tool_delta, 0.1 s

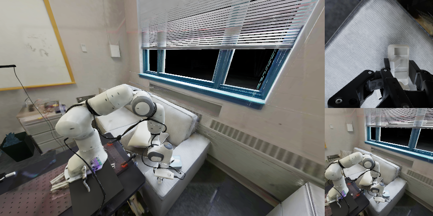R 22 888 496, -11 99 -8, -99 -10 12, 30. Camera 996, 2 44 90, 100 -4 0

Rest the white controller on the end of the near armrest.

R501494514500499499470
